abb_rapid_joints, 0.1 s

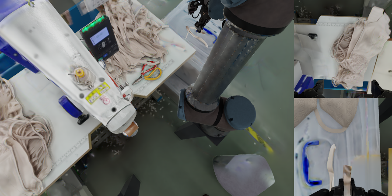R joints 34 -73 121 -138 -90 -55, 383 -629 16, 0 -1 -100, 0 100 -1, 14. L joints 73 -126 112 -103 -82 -16, 375 362 418, 48 0 -88, -2 100 -1, 88. Camera 144 8 751, 20 -20 -96, -69 -72 0
T_ROB_R: MoveAbsJ [34.1,-73.0,120.8,-137.5,-90.3,-55.3], vmax, fine, tool0;
T_ROB_R: g_MoveTo 13.7;
T_ROB_L: MoveAbsJ [72.8,-126.4,112.0,-103.0,-81.9,-16.0], vmax, fine, tool0;
T_ROB_L: g_MoveTo 87.6;

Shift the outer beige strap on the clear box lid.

T_ROB_R: MoveAbsJ [33.6,-70.5,122.5,-141.7,-90.3,-55.8], vmax, fine, tool0;
T_ROB_R: g_MoveTo 0.4;
